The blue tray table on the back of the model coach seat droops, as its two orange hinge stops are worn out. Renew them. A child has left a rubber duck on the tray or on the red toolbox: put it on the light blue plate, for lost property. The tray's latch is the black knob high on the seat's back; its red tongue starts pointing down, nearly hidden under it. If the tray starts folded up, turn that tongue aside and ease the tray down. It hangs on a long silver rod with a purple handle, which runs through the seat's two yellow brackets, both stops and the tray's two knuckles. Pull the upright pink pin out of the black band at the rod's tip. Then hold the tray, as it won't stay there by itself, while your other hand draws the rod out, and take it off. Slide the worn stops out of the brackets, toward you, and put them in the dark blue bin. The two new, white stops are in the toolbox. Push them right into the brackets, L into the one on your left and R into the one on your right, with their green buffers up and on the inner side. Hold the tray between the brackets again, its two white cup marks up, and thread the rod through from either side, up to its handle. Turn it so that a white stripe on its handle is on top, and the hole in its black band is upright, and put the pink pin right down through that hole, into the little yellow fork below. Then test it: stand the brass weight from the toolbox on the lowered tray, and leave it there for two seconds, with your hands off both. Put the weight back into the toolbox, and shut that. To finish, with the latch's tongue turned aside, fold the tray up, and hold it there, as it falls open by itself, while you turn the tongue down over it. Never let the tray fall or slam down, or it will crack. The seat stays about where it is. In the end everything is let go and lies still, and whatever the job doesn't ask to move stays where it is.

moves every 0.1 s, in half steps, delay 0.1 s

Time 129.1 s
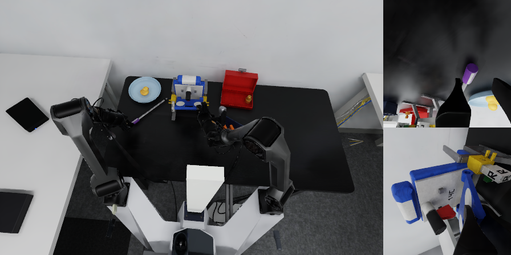C562 R515704383475538589504592462013 L427738381537586536431500572049

R496502502
hold
hold
hold
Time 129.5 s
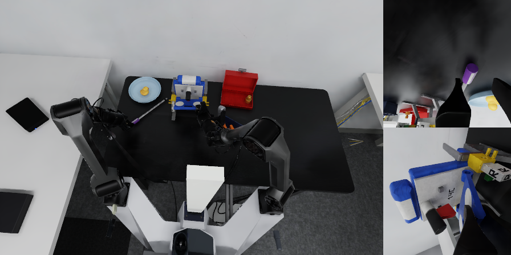C562 R514705384474538589505592462013 L427738381537586536431500572049

hold
R502502500504498502490 L509514509500498500486
R506502503506498503490 L520530518500498500486
R506506505506498505490 L522534522500498500491
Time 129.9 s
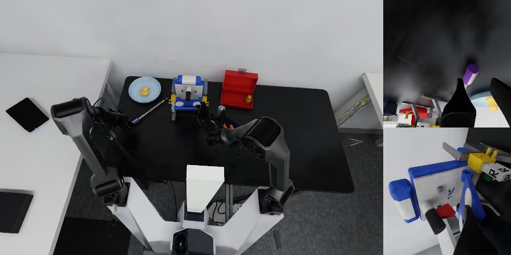C562 R514705384473538589506592462013 L428739381537586536430500572040

R506508505 L515530524
R500510502 L510524523
R494508497 L508524521
R494502497 L504514517
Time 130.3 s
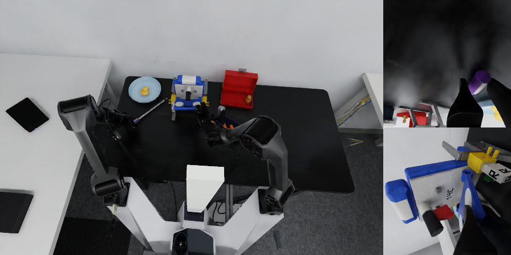C562 R514707384472537589506593463013 L432745384537586535430501571035

R494496499 L501506512
R500500502 L497500510
R504504502501504506490 L497498508
R506508503503504510490 L497498506502500502475
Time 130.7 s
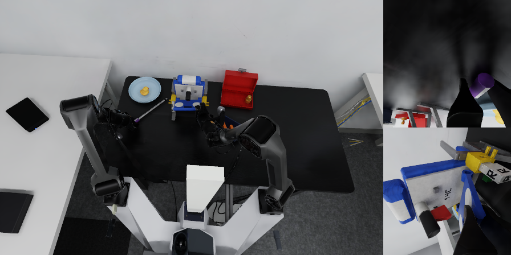C562 R513708385472537589506593463013 L432746385537586535430501571035

R506512503503502512490 L497498506502500502475
R506516505503502512490 L498498504500500502487
R508520505503500510490 L498498504500500500490
R506522503503500508490 L500498502500500500490
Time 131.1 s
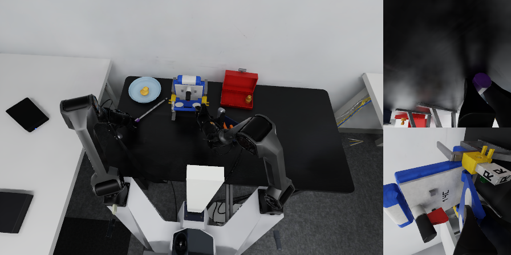C562 R514710385471535589501593464013 L432746385536586536430500571020

R506520503501500508490 L500500500500500500490
R504512500501502506490
R504504500
R504498500
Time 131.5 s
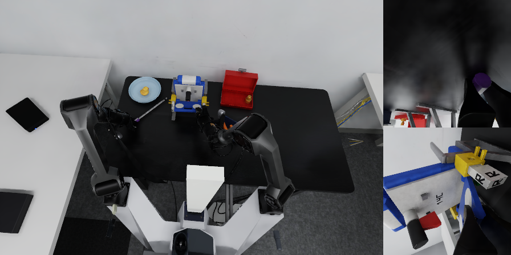C562 R514714386470534589499593464013 L432746385536586536430499571020

R502496500
R502494500 L500486498
R502494500 L500474498
R502496500 L500468496500498498490
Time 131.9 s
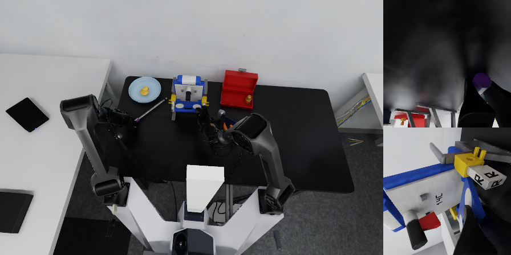C562 R514714386470534589499593464013 L432746385536586536430500571020

L500466498
L502468498
L505472494
L507472495
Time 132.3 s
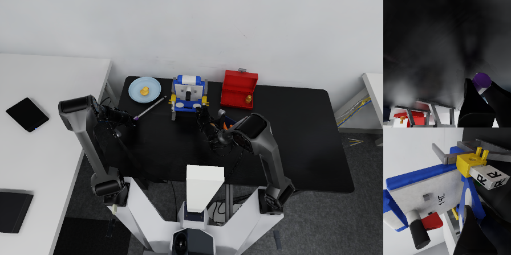C562 R514713386470533590497594465013 L431742386535587536429499571020

L509472495
L509474493
L507480493
L507484495
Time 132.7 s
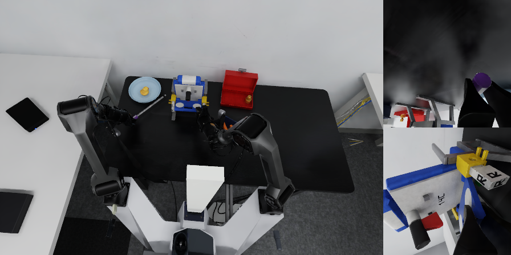C562 R514713386470533590497594465013 L431740386534587536429499571020

L507488495
L507490495
L507490495
L507490495
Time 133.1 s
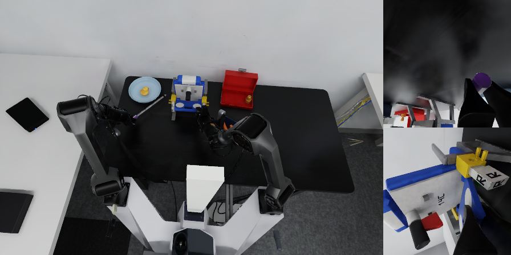C562 R514713386470533590497594465013 L431739386535587536429499571020

L507492495
L504496496
hold
hold
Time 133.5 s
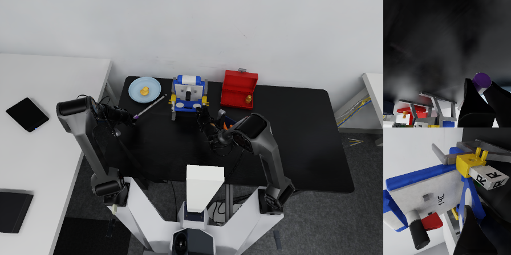C562 R514713386470533590497594465013 L432738385536586536430500571020

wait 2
R498502496 L488480515508512503490
R495504493496500502490 L479462528515526506490
R496504496 L472452539521536508490
R498504498 L469452543525542511490
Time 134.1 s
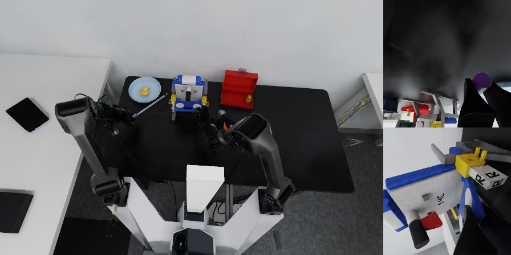C562 R514714386470533590497593465013 L431735387539585536435497576020

L469458543525542511490
L469464541525542511490
L469470541525540511490
L470478539523540511490
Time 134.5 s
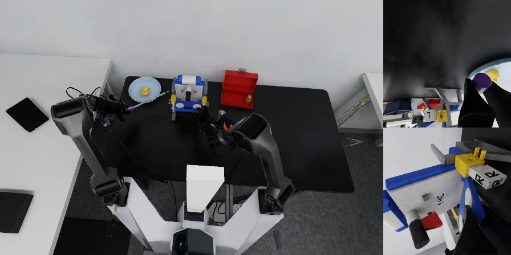C562 R514714386470533590496593464013 L427727394543581539454482587020

L472482537521542510490
L470482537521542510490
L470486537521542510490
L470490539523540511490
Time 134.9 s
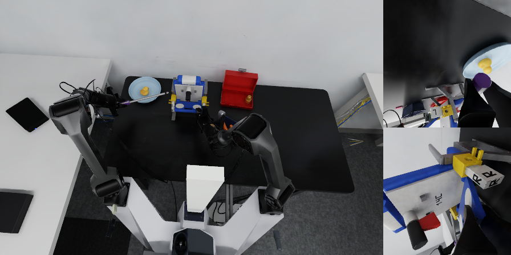C562 R514714386470534589497593463013 L422723400548578539475469592020

L472496537521538510490
L474502533519534508490
L479504526515528508490
L492506517510520505490
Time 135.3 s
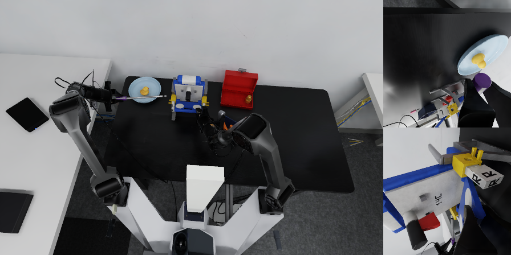C562 R514714386470535589497593463013 L418722405553576538495458590020

L505508513508512503490
L511508509506508503490
L515508510504508502490
L519508510504506500490
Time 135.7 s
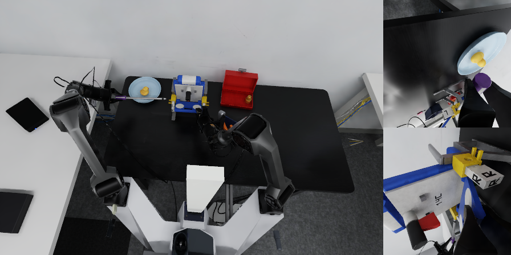C562 R514714386470535589497593463013 L418722406554576537502454589020

L521506512
L515506512
L509508509
L505508509
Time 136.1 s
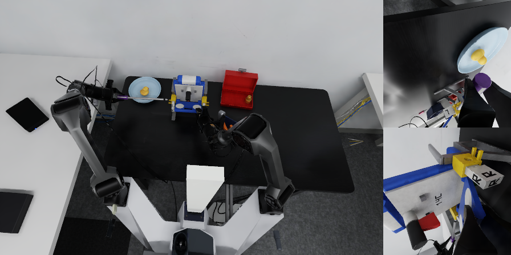C562 R514714386470535589497593463013 L420722407555575537505453588020

L505508509
L505508509
L505508509
L503508506
L499504506
L497502506
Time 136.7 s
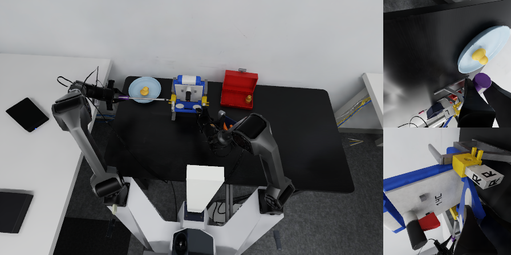C562 R514714386470535589497593463013 L421723407555575537505453588020

L498500504
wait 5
R500496500 L506500501500502500490
R498494502 L512500501498504500490
R498494502 L512500501
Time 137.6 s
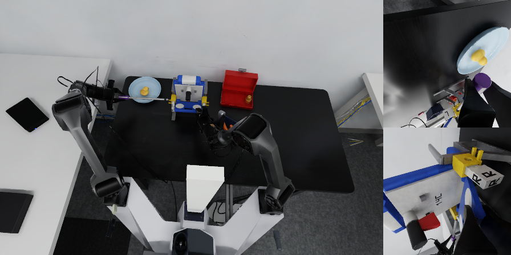C562 R514714386470535589497593463013 L421723408555575537505453588020

R498496502 L512500499
R498496502 L514502498496502498490
R498496502 L510502497
L506502497
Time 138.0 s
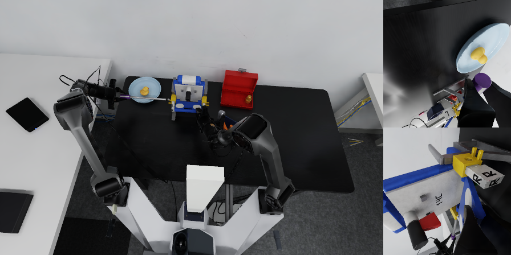C562 R514714386470535589496593462013 L423723409555575537507452588020

R500496502 L503502494
L503500494
L503500494
L503500494
